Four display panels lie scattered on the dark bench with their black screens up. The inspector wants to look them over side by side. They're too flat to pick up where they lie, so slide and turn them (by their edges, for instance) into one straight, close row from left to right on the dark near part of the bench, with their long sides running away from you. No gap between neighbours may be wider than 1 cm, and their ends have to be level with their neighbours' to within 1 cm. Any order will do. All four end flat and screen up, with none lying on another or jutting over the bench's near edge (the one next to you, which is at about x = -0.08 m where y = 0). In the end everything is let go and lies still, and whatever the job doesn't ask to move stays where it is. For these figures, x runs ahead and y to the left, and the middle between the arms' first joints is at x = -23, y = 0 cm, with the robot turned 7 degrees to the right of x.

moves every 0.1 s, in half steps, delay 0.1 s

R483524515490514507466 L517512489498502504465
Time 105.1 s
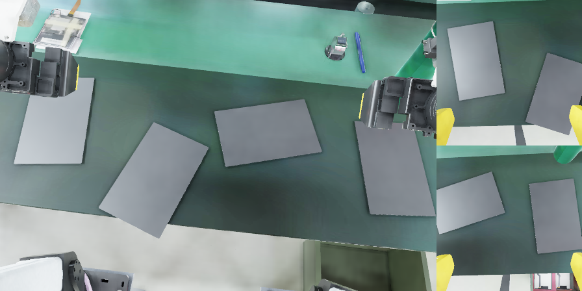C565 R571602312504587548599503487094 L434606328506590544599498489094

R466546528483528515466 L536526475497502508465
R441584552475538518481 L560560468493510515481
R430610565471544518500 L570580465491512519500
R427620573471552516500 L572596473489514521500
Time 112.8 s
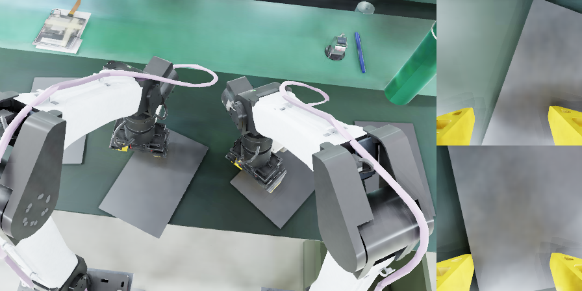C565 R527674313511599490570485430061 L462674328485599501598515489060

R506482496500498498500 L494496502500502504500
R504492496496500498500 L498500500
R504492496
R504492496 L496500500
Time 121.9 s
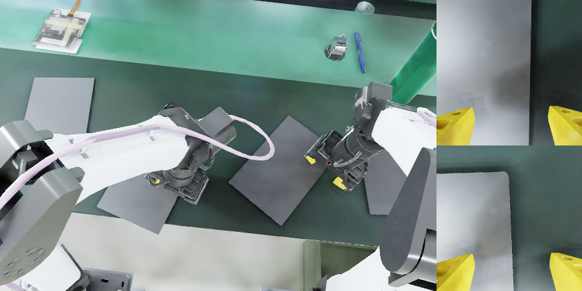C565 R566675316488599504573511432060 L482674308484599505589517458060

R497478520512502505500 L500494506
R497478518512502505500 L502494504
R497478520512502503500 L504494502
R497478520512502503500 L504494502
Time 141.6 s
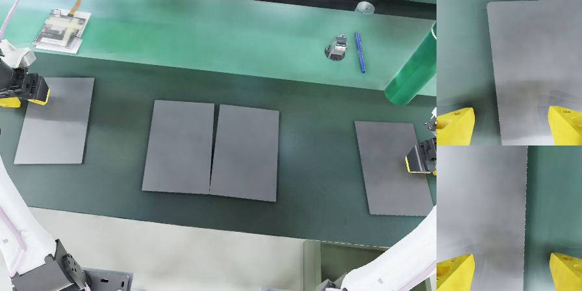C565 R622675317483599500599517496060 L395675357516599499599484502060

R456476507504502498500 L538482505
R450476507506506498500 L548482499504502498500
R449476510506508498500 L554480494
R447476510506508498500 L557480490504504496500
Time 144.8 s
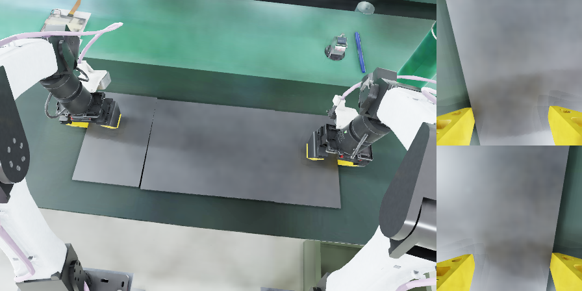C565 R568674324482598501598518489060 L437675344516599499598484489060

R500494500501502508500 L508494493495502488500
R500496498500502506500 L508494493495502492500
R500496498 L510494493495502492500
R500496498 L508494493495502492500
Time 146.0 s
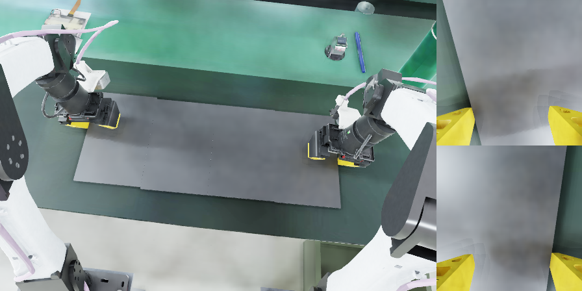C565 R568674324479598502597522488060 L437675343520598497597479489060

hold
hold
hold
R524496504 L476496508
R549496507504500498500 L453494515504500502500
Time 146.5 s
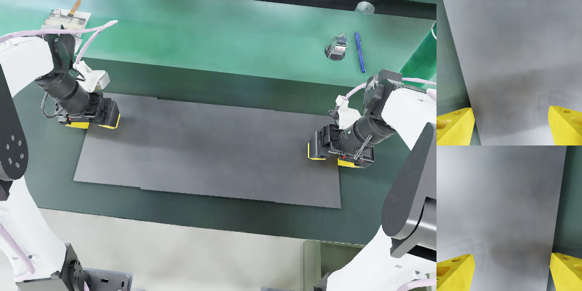C565 R568674323478598501597522487060 L437675343521598497597479489060

R553460510508500495500 L453460517508500501500
R545426513514498493500 L453426521515502507500
R522396496514494493534 L466396496515504509534
R510376475514494493534 L474372468515506509534
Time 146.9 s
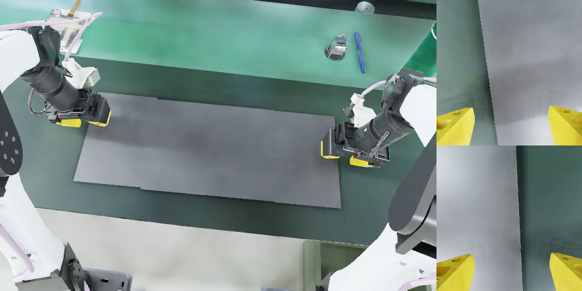C565 R574670323477597502596523485068 L433671343524597495597476491067

R502362442510496493519 L475360424513502509519
R503358424508500493500 L471362396509500509500
R501406424500500498500 L473410400501500508500
R497454432492498501500 L478462413492502507500
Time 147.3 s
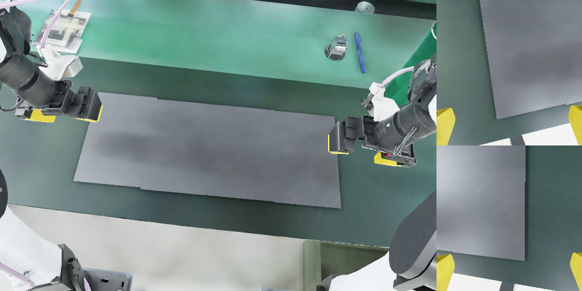C565 R575651315479598505597522487094 L431650333524597500597476489093

R497488458492496501500 L482498449492504507500
R500500478496496498500 L484508477497504508500
R503500492 L482500497505504510500
R506500496 L480498505509502511500
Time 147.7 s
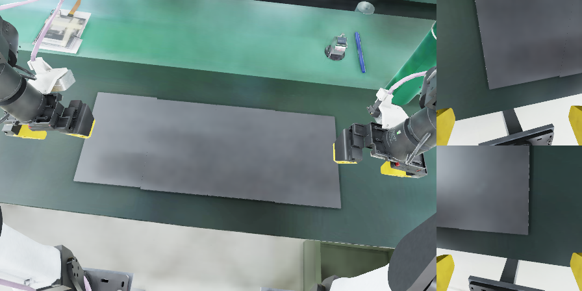C565 R573647309476597501596523487094 L431648323526596494596474490093

R508500497 L480498505509502511500
R508500499504498496500 L480498507509500511500
R508498501504500494500 L480498507509500511500
R508496503506500494500 L483496509509500509500
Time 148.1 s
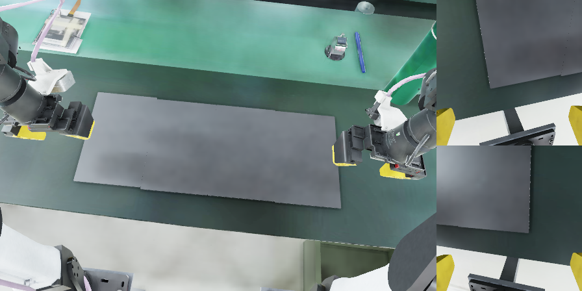C565 R573647308476597500596524487094 L431648323524597494596475490093

R506498504504500496500 L488498507505500508500
R506498504 L494500504
R504500504
R504500502
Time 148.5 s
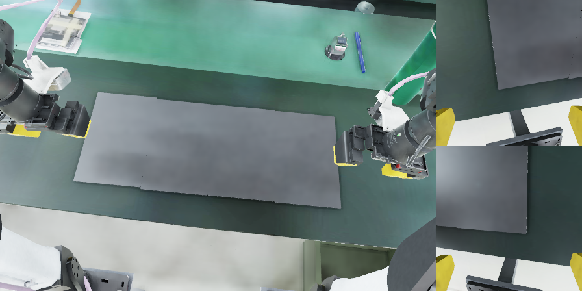C565 R574647308478597501597522487094 L429648324521598497597479489093

hold
hold
hold
hold
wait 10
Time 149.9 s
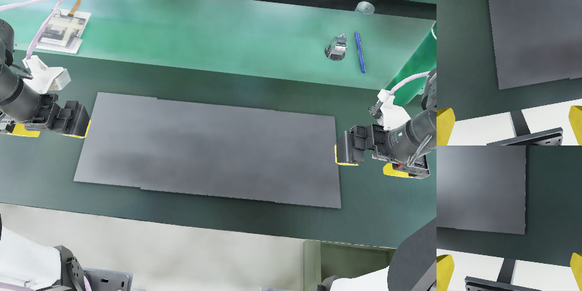C565 R574647309478598502597522488094 L428648324520598497597480489093

done
